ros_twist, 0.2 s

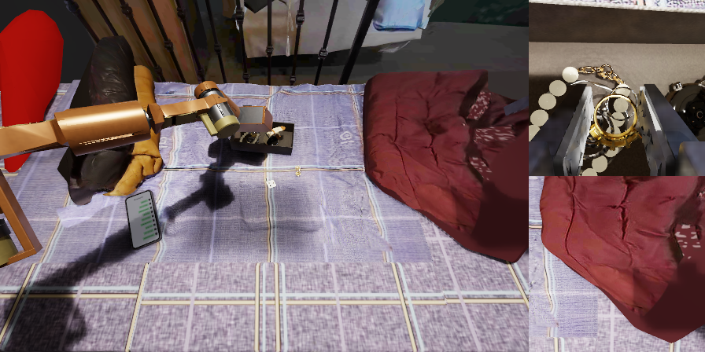R 428 -460 327, 28 0 -96, 2 -100 1, 84. L 601 36 54, 40 -26 -88, -17 -96 20, 18. Camera 170 2 586, 45 0 -89, 0 -100 0

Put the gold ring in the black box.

right_twist: {linear: {x: 0.000, y: 0.000, z: 0.000}, angular: {x: 0.00, y: 0.00, z: 0.00}}
right_gripper: {position: 0.084}
left_twist: {linear: {x: 0.030, y: 0.002, z: -0.042}, angular: {x: -0.03, y: -0.04, z: 0.04}}
left_gripper: {position: 0.017}
